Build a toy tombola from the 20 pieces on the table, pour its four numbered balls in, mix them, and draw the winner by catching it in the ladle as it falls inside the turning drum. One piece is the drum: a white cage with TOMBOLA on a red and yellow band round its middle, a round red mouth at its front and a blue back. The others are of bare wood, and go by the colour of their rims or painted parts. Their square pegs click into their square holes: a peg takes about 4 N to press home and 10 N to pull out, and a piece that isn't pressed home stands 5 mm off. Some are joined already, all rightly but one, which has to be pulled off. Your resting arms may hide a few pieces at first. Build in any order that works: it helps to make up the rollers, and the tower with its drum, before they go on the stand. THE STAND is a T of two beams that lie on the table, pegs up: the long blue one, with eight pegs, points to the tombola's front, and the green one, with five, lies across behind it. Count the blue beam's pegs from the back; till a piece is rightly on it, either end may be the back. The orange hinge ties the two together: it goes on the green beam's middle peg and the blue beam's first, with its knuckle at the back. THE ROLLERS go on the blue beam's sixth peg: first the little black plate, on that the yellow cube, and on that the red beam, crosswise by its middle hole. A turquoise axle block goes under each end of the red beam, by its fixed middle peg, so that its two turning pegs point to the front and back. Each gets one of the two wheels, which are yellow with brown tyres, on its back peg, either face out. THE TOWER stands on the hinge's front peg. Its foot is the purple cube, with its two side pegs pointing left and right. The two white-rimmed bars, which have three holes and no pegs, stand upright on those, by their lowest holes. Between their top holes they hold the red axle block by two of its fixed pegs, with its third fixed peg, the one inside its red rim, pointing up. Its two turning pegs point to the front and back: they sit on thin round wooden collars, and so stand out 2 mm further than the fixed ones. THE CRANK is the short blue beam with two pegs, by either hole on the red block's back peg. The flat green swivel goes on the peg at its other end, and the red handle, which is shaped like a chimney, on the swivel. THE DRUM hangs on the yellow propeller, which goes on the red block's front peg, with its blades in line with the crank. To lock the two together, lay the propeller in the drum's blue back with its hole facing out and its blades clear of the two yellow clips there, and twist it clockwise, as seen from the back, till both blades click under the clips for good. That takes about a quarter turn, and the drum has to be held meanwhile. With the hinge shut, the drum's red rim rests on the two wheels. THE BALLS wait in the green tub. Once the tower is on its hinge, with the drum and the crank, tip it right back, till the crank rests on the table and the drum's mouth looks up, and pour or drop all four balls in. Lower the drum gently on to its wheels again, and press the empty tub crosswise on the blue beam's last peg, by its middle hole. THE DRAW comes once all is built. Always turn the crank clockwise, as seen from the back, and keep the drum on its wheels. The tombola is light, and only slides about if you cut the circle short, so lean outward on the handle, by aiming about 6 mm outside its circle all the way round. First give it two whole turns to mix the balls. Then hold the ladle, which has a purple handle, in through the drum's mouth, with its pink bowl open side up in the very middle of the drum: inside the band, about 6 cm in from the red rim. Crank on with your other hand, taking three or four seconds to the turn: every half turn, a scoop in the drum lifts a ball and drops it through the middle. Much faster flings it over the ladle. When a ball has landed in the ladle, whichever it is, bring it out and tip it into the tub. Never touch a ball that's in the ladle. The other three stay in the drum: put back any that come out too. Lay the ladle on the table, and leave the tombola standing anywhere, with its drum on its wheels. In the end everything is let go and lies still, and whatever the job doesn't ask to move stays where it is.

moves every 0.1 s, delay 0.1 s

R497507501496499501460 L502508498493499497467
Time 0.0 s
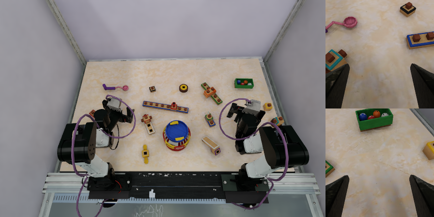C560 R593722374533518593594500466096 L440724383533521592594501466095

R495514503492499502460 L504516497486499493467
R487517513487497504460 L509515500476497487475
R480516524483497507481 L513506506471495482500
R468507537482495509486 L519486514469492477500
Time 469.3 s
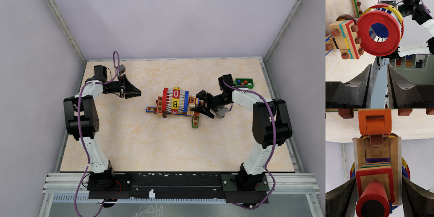C560 R527715376425566509486497401065 L464700387597518518520403486022

R500500499500500500524
R500499496 L500501499500500501500
R504499493497499499500 L503502500498499502500
R507499491496498499500 L505503501496499502500
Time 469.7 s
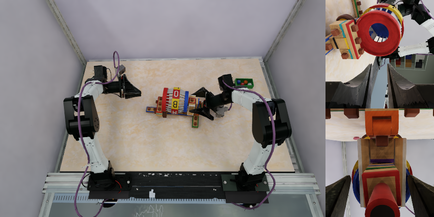C560 R526715378425565510486499401090 L464700387597518518520403486022

R516497486495497498500 L510505502491497504500
R524495482494495498500 L515506504488496506500
R541488477493495497500 L524508505484495507500
R552481473493494497500 L529507505482493508500
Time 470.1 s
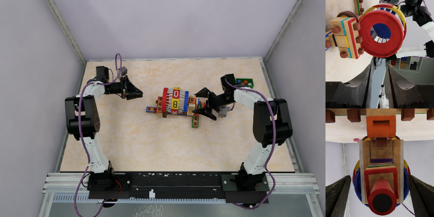C560 R531716377426567509487498401090 L467702386596522517523403497022

R562480479493495491500 L531505505482492507500
R566481486494495485500 L531502506483490507500
R563490501495496475492 L531497506488490506500
R560504511494497467492 L531494506492491505500
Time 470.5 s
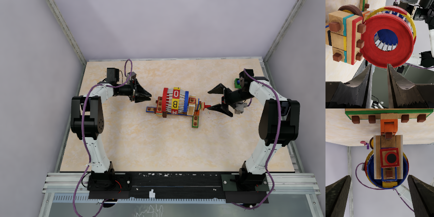C560 R550709379432573511485501401090 L477707385594531514528406519022

R554515517493498463494 L527493504498494503500
R551518520493498461500 L522493503502496502500
R552517520494499461500 L513494503504497501500
R554516521495500460500 L507493502505498501500
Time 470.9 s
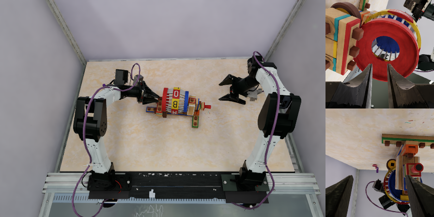C560 R568712394462591514486509401083 L486709383593535513530409528022

R555515519495500460500 L503490504506498501500
R556514518495500460500 L502489505507498501500
R557513518495501459500 L501489505507498501500
R558512516495502459500 L501489505506499501500
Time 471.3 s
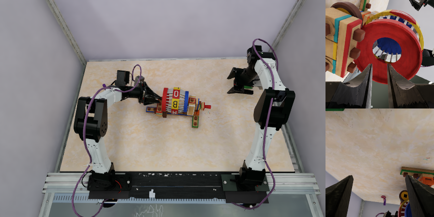C560 R580715405490598517487516402083 L487709383593535514530409528022

R559510515496503458500 L501489505506499501500
R560508515496503458500 L501489505506499501500
R559506516497504459500 L501489504506499501500
R558503519498504460500 L501491504505499500500
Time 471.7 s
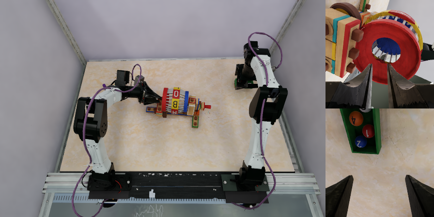C560 R594720415523596518489521403083 L487708383592536515531409527022

R546507514498503468500 L500495504503499500500
R534509511498502477500 L500499503
R521507501497501485500 L500501502
R513503495496500491500
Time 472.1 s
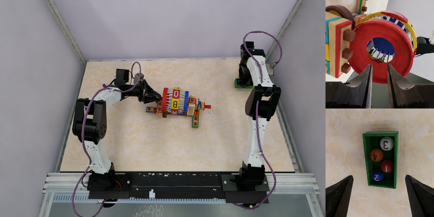C560 R604726422545588517491524403083 L487706384592535517531408523022

R510496492496500493500
R509494490496499493500
R509494490496499493500
R509494489496499493500
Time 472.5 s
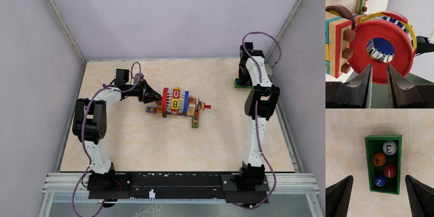C560 R605727423546587518491525403083 L487706384592535517531408524022

R509495488495500493500
R509495487495500493500
R508492489495500494500
R506493489496500495500
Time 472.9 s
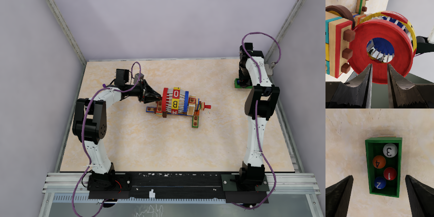C560 R606728423548586517492524403083 L487706384592535517531408524022

R503493492497500497500
R501493496
R499493498
R499493501
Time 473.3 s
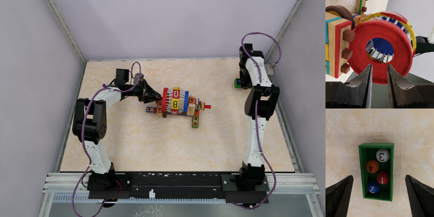C560 R608728420551585513493519402083 L487706384592535517531408524022

R498493502 L500502500
R498493503 L500502500
R498493503 L500502500
R499493503 L500502500
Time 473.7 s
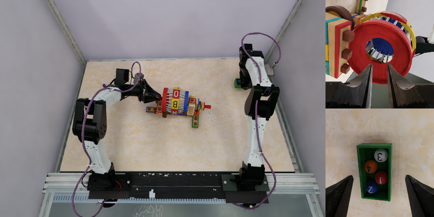C560 R608728420551585513493519402083 L487706384592535517531408524022

R499493503
R500495503
R500498502
hold
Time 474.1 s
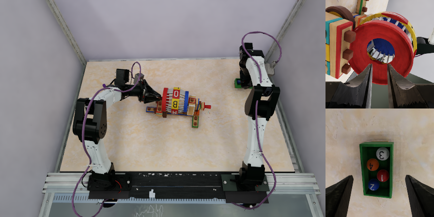C560 R607726420552585514493520402083 L487706384592535517531408524022

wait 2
L505500502501499500500
L510500504502498500500
L519502504503498499500
L526505502502498499500
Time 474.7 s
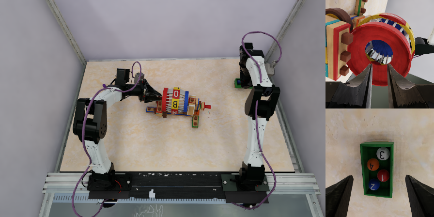C560 R607726420552585514493520402083 L489705385592534518530407523022

L532514497500498501500
L534522492498498502500
L528519489502499507500
L522512488507501511500
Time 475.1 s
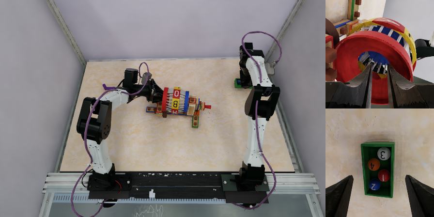C560 R607726420552584514493521402083 L498707384592534517530407520022

L518496492513503513500
L516485494518504514500
L518471497523505513500
L520465497525505512500
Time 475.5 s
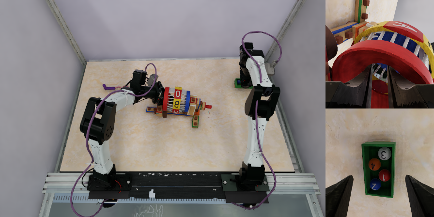C560 R607726421552584515493521402083 L505709382589542518541410513022

L522465495526505512500
L522468496525505512500
L522472496525505513500
L522474497525504513500
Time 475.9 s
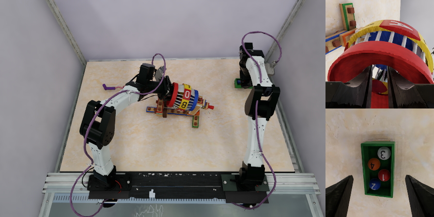C560 R607726420551585515493521402083 L513701381586546522549414490022

L523476497525504513500
L523478497524504513500
L524480497524504514500
L524482499524504514500
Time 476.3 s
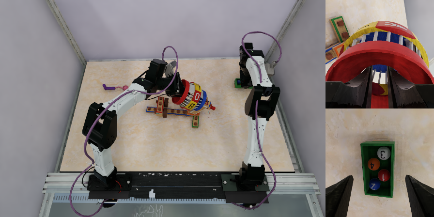C560 R607726420551585514493521402083 L523693380582549528557425466022

L524487500524503514500
L524493502524503514500
L524500503523503514500
L525502504523502515500
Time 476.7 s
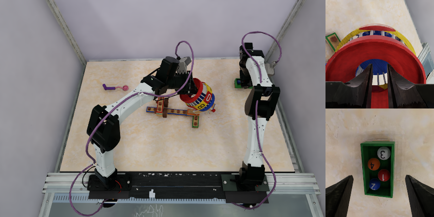C560 R607726420551585514493521402083 L532687379580550534560438449022

L525502504523502514500
L526501503523502514500
L523502502520502512500
L521503503517502510500
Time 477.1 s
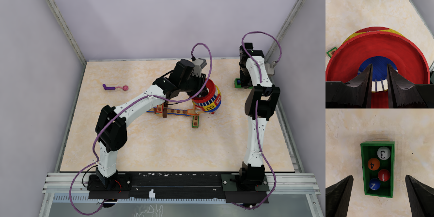C560 R607726420551585514493521402083 L542687377577550539562456435022

L512504503512501508500
L506505503508500506500
L501504503505499505500
L499504503504498504500
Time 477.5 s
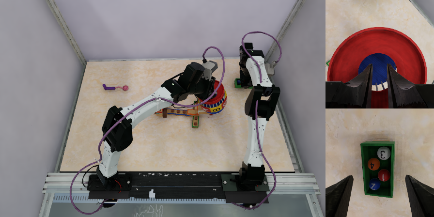C560 R607726420551585514493521402083 L549687376576549541561465429022

L499503504503498503500
L499504503503499503500
L500504503503499503500
L500503503503499503500
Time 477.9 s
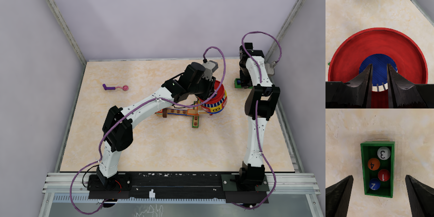C560 R607726420551585514493521402083 L549687376576549543562467429022

L500503502503499503500
L499503502503499503500
L499503502502499503500
L499503502502499502500
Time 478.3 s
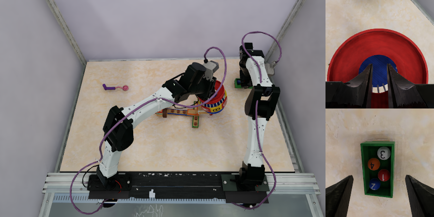C560 R607726420551585514493521402083 L549687377576549543562468428022

L498503502502499502500
L498503501502499502500
L498503501
L498503501
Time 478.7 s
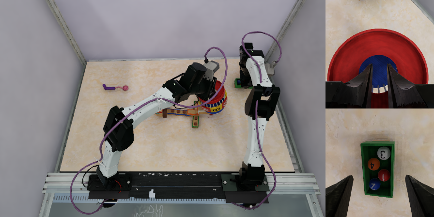C560 R607726420551585514493521402083 L549687377575549544562470428022

L498503500
L499503500
L499503500
L499503499
L499503499
L499502499
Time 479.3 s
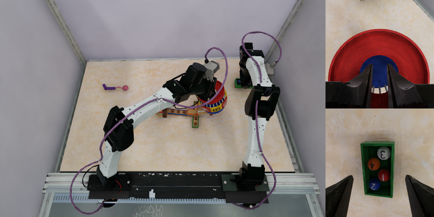C560 R607726420551585514493521402083 L549688377575550544563471428022

hold
hold
hold
R500501502
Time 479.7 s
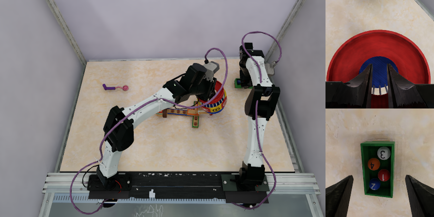C560 R607726420551585514493521402083 L549688377575550544563471428022

R500503503501500500500
R500506505
R501510506501499500500
R501513507
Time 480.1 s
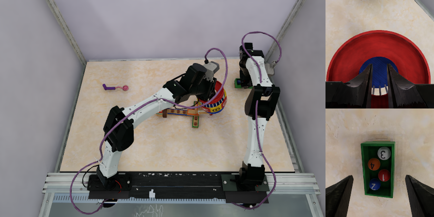C560 R607727421551585515493521402083 L549688377575550544563471428022

R502517506
R502518506
R502521505
R502523505
